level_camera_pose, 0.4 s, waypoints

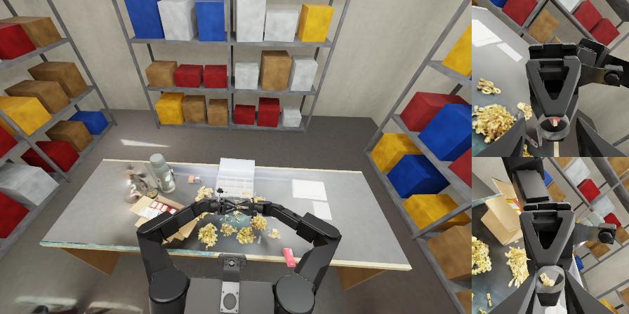R 14 956 547, -100 0 6, 4 -73 68, 24. L -1 960 549, 100 1 -6, -4 -66 -75, 45. Camera 1156, 0 71 70, 100 0 0
R503739387400500506504427568024 L500740387600501494496434425045

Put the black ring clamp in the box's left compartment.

R503739387400500506504427568000 L500740387600501494496434425000
